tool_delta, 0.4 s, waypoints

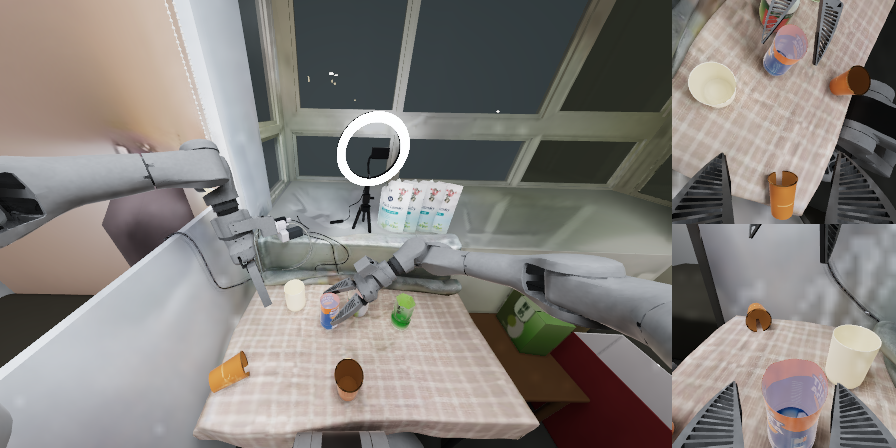R -9 564 420, -82 53 -21, -24 1 97, 103. L -200 446 381, 26 94 -21, 47 -31 -83, 119. Base. Camera 668, 1 50 86, 100 -2 0

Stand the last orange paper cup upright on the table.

R572505480510493502502 L500500500500500500500 B500500498
